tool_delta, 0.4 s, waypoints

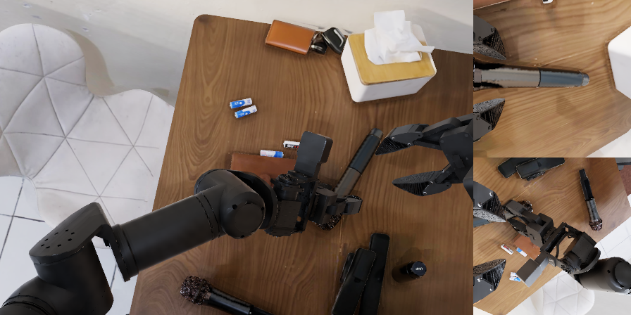R 242 772 235, -59 80 5, -54 -45 71, 53. L 216 1012 250, 58 76 29, 78 -41 -48, 56. Camera 1041, 0 95 31, 100 0 0

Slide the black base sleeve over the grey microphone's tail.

R500500500500500500501 L521517434501500500500
